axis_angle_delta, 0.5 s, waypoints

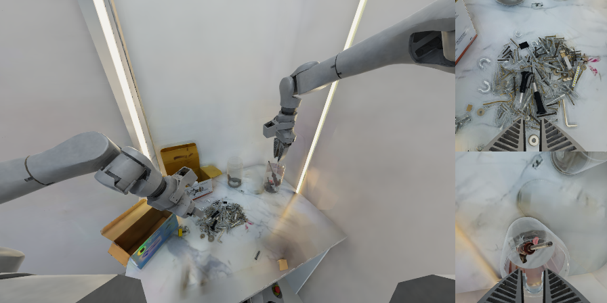R 468 -229 224, 14 -6 -99, 95 29 11, 23. L 222 133 120, 31 -32 -90, -55 -83 11, 16. Base. Camera -119 24 603, 86 0 -51, 0 -100 0

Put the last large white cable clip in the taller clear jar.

right position: -0.3 0.1 -0.2; rotation: 0.36 0.71 -0.61 0.8; gripper: 1.8
left position: -0.6 -7.3 -2.3; rotation: -0.03 0.98 0.17 11.8; gripper: 1.8
